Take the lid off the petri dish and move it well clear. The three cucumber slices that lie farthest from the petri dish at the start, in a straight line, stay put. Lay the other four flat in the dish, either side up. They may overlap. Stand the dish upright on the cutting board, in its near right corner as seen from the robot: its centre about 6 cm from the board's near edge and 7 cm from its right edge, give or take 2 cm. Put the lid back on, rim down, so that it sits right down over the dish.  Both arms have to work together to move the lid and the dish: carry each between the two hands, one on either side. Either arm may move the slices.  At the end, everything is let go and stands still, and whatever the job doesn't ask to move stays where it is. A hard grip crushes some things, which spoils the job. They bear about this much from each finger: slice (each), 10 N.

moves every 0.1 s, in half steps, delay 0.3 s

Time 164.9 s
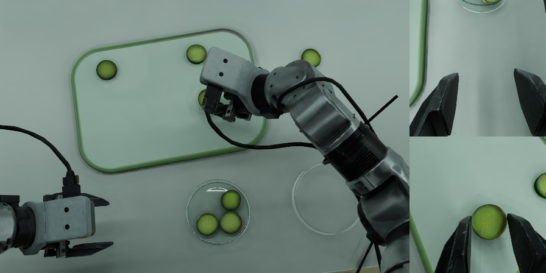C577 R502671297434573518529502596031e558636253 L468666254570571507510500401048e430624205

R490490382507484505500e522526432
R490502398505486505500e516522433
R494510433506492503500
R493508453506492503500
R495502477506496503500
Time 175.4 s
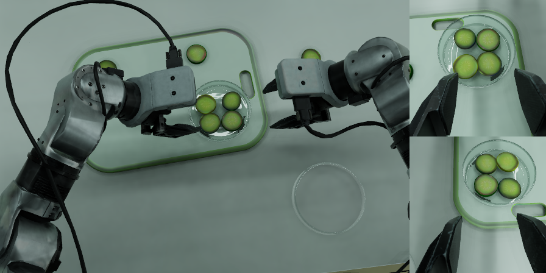C577 R530668291430570490488502599049e572627251 L502666290572569506509500400049e451635246

R614492425506504501500 L592512404498496502500
R606492436506504501500 L581516413498496502500
R602494442506506499500 L572516420
R583496460504506498500 L549518439498496504500
R568496470502506496500e512472483 L534518452497496506500
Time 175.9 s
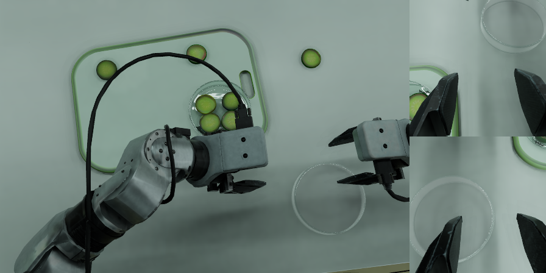C577 R552668271428569489487502599049e586621234 L526664270576564506508500400049e458644241

R544498487503506494500e509476495 L509520473497496506500
R531502490499506494500 L500516484497498506500
R521504496496508496500 L493516493497498506500
R522504499497508494500 L493516493495498505500
R520504498497508494500 L493514495495498505500
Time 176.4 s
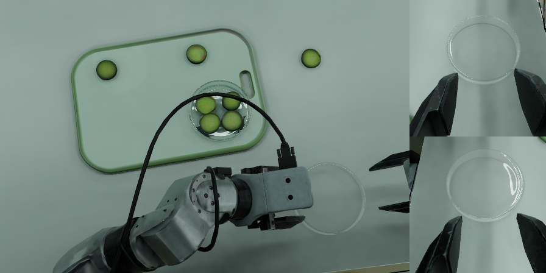C577 R561667265427568491486499599049e588617229 L534665262576564508509501400049e466648238

R520504498497508494500 L493514495
R516504500497506494500 L495512495
R510502501498504496500 L496508496
R506500501 L496506498
L498504500
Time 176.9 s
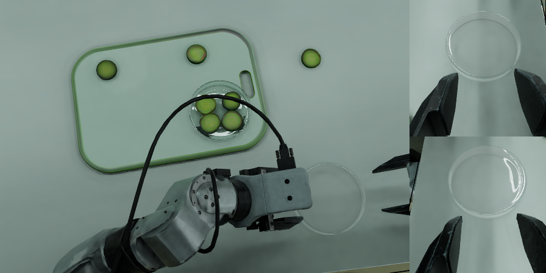C577 R563668265428569492488500599049e588617228 L534666261575565508510500401049e466648238

hold
hold
hold
hold
R494522499 L502520500
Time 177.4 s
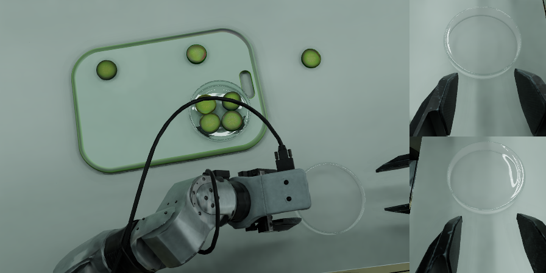C577 R564668265429570492489500599049e588617229 L533667261575566508511500401049e465648237

R488540501 L504540502
R484552500 L506550503
R484550498 L507548505
R484534496 L512532503
R483520494 L514518502
R481508494 L518504500
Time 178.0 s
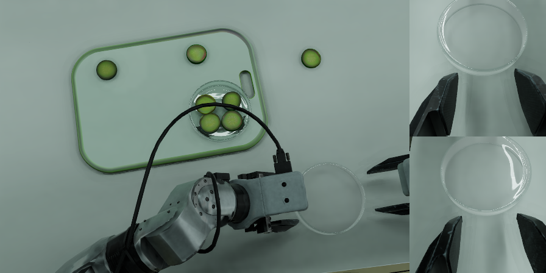C577 R562675265429570493490500600049e587621229 L534674261574566507511499401049e465649235

R477504493e506488501 L520500498
R484496496e508480503 L514490498
R485488494 L512480497
R482472498499498506500 L508460499
R484460498499498506500 L510444499503504494500
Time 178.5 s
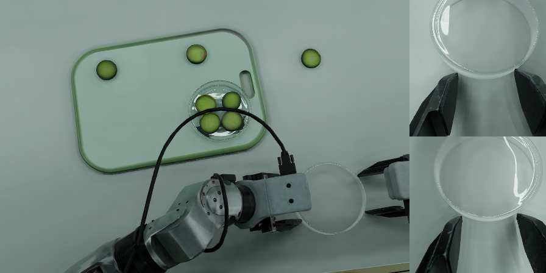C577 R560677265431572493491501600049e587621229 L536678262574567507511499401049e466650235

R477452505501498506500 L503434506503504494500
R468452512501498508500 L492436513
R446466528501496506500 L470454531
R429480542499496506500 L452470545500500498500
R415490554499498506500 L439482559
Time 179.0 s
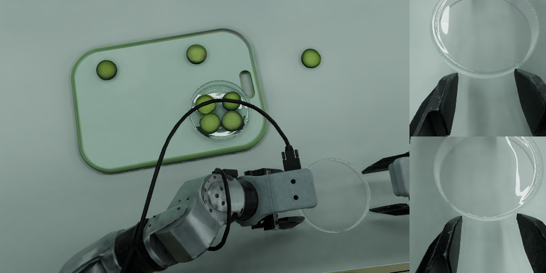C577 R559670266431572494491500600049e588615230 L535669263573568507510500401049e466648238

R413498556 L436482563500502498500
R411498556 L434482567
R413496558 L435480569502502496500
R413496556 L435480569
R413496558 L435480569502502496500
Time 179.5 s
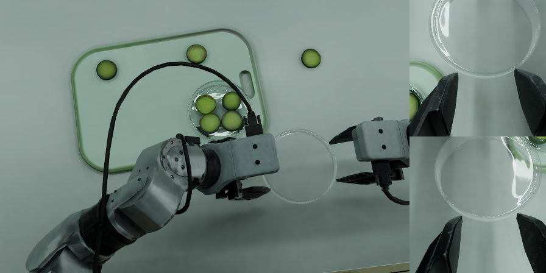C577 R544667278430571493491500600049e585617238 L520668275570571508512499401049e457642242

R415496556 L438480567
R419494555 L442478566502504496500
R428494546 L451480557503504494500
R437496541 L460480550503502494500
R453502525502494502500 L478488534505502495500
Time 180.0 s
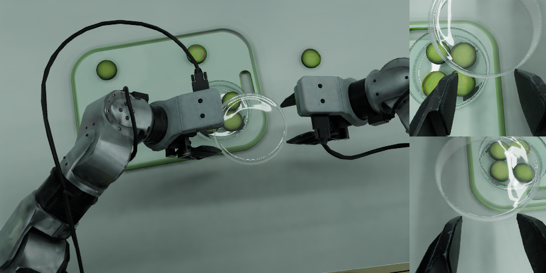C577 R527667292430571494492501600049e576623251 L503668289568573507512499401049e451636245

R466506516502494502500 L489494523505502495500
R475500507504494504500 L500490514505502495500
R479492506504494504500 L503486512505502495500
R479488504505494505500 L505484509505502495500
R480486502505494505500 L507482509505502495500
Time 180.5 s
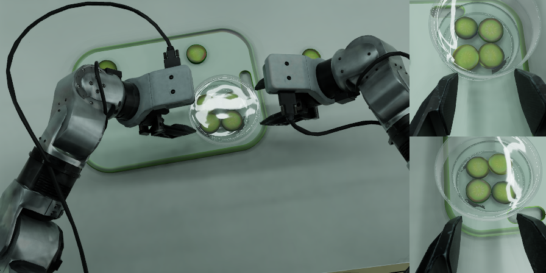C577 R521669297430572493493503600049e568624257 L497669294568573507511498401049e450633247

R479486504505492505500 L505482509
R480486502505492505500 L505484509
R482488502504494504500 L507484507
R484490498502494504500 L507488505
R486492496 L508490503
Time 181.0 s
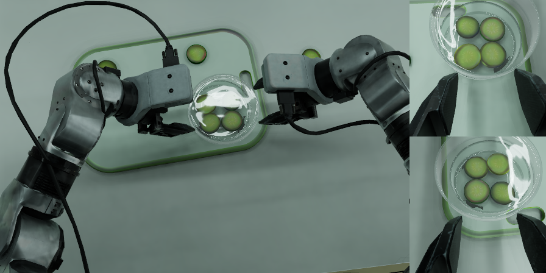C577 R521669298430571493492502600049e568625258 L496668295569572507511499401049e450633248

R488494497 L508492501
R491496495 L508494499
R492496497 L508494499
R492498497 L508496499
R493498495 L508496499
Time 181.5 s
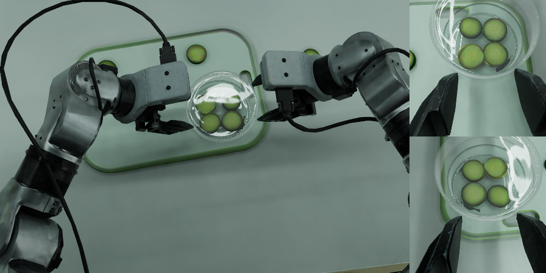C577 R520668298430571493491501600049e567624258 L496668295569572507511499401049e450633248

R493498495 L508496499
R491498495 L508496499
R491498495 L508496499
R491498495 L508496499
R493498495 L508496499
R493498495 L508496499
R489504495 L506502499
R487512494 L504508496
R489520495 L504518496
R491526493 L506524497
R493530493 L510528497
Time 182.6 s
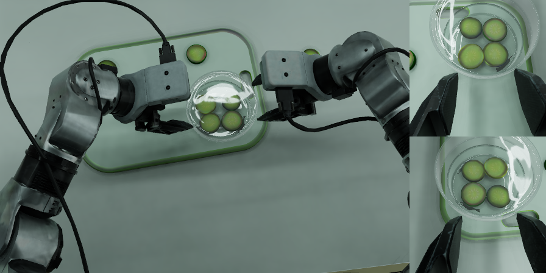C577 R520669298430571493491501600049e567625258 L496668295569572507511499401049e450633248

R495532493 L510530497
R495528493 L510526497
R493524493 L510522497
R498514498 L504514498
R504506502 L498506502
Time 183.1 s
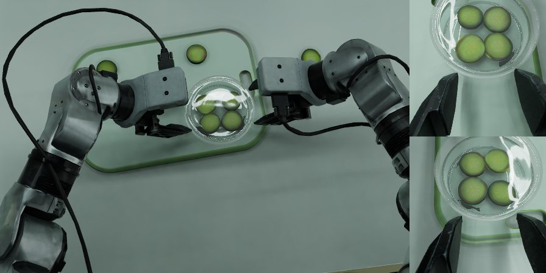C577 R519674298430571493491501600049e564626258 L495673295570572507511499401049e451634247

R514502502 L490502501
R522502501 L484500498
R526492499500506498500 L481490494498496500500
R530482498498512498500 L473484493498490502500
R537464492498520496500 L465468486496480504500
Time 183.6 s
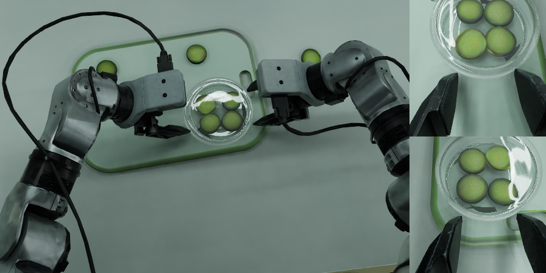C577 R520675298429570491488500599049e564627258 L495674295571570506509500400049e450635247

R541454491496526496500 L464456480496476504500
R542446489498528498534 L462446477498472504534
R536444488498528498534 L464444480498472504534
R531454492498524498521 L470456482498476504522
R527464495498520498500 L473468487498480502505
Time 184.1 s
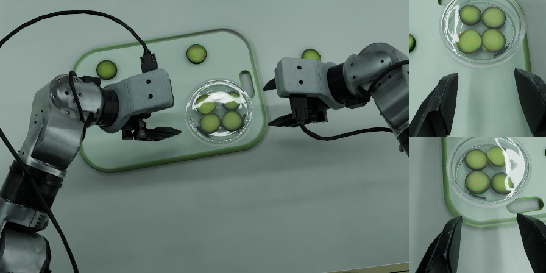C577 R526667296428570499498500600061e572624254 L490666293570570514519500402060e445634243

R520482500496514498500 L479488493496488502500
R520496502496510498500 L480500498496490504500
R520504504498508496500 L484508500495494505500
R519504506498508496500 L484510500497494506500
R519506506498508496500 L484510500497494506500
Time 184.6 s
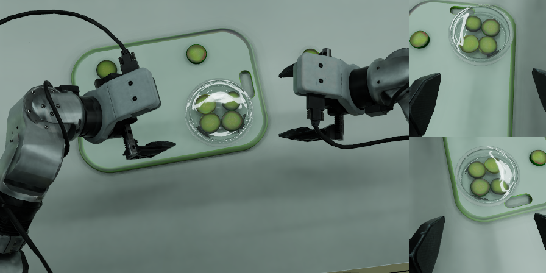C577 R528659294428569504507501600082e579620249 L488658290569569520528500404082e441632239

R519506506498508496500 L484510500497494506500
R515506506498506496500 L486508500498494504500
R512504503 L492506501
R508502503 L496504502
R504500500
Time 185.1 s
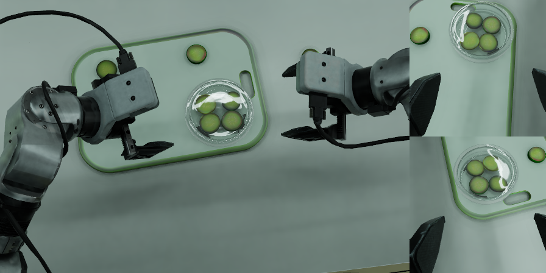C577 R529659295428570506509501600082e579619249 L487658290568570521530499404082e440632239

hold
hold
hold
hold
hold
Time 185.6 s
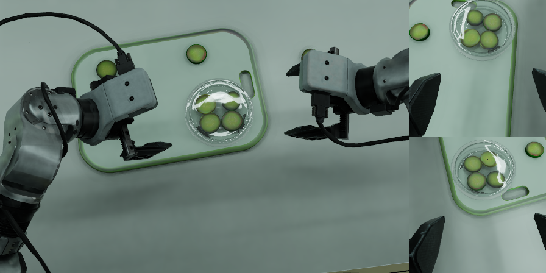C577 R530660295429570507510501599082e579619249 L486659290568571521530499405082e440632239

hold
hold
hold
hold
hold
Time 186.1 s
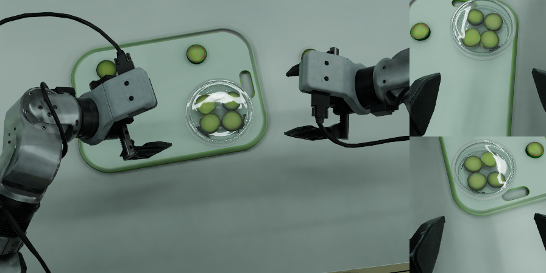C577 R530660295429570506510501600082e579619249 L486659290568571521531499405082e440632239

hold
hold
hold
hold
hold
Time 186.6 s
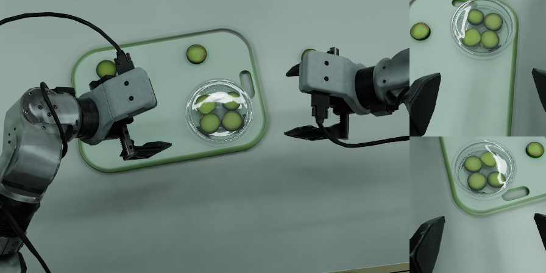C577 R530660295429570506510501600082e579619249 L486659290568571521531499405082e440632239

done
